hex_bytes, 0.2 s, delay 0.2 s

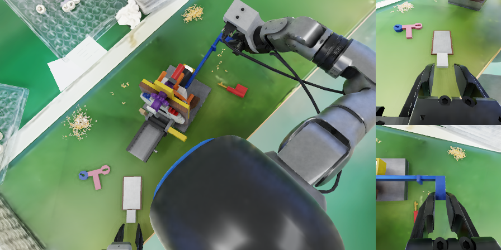R 106 652 332, -49 81 33, 54 -1 84, 16. L -138 738 -114, 0 54 84, 100 0 1, 33. Camera 765, 0 98 19, 100 0 0

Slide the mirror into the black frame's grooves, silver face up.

800800800800800800FFF7F67F885A800800800950
